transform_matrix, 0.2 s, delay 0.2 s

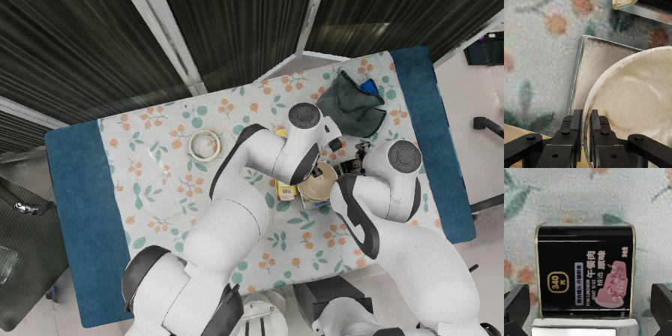R 419 -340 98, -1 0 -100, -98 -20 1, 85. L 456 -190 66, -25 -11 -96, -88 -38 27, 5. Camera 353 -18 1321, 9 -1 -100, -11 -99 0
right matrix: 0.197 -0.980 -0.008 0.419 -0.980 -0.197 -0.002 -0.340 0.000 0.008 -1.000 0.098; gripper: 0.085
left matrix: 0.397 -0.883 -0.249 0.456 -0.918 -0.381 -0.110 -0.190 0.002 0.272 -0.962 0.066; gripper: 0.005

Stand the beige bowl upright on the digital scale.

right matrix: 0.195 -0.981 -0.008 0.419 -0.981 -0.195 -0.002 -0.340 0.000 0.008 -1.000 0.099
left matrix: 0.398 -0.885 -0.243 0.460 -0.917 -0.381 -0.114 -0.195 0.009 0.268 -0.963 0.070; gripper: 0.000
